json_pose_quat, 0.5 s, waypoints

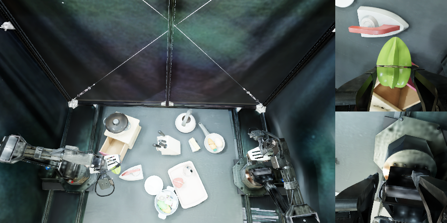R 42 -432 171, -12 11 -99, 21 -97 -14, 50. L 23 255 136, 10 -27 -96, -29 91 -29, 45. Camera -211 10 1227, 44 -1 -90, 2 -100 2
{"right": {"position": [0.042, -0.432, 0.171], "rotation": [0.063, -0.990, -0.111, 0.056], "gripper": 0.050}, "left": {"position": [0.023, 0.255, 0.136], "rotation": [0.028, -0.151, 0.977, -0.145], "gripper": 0.045}}

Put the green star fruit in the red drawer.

{"right": {"position": [0.042, -0.431, 0.171], "rotation": [0.064, -0.990, -0.111, 0.056], "gripper": 0.049}, "left": {"position": [0.130, 0.282, 0.170], "rotation": [0.066, 0.103, 0.971, -0.206], "gripper": 0.034}}
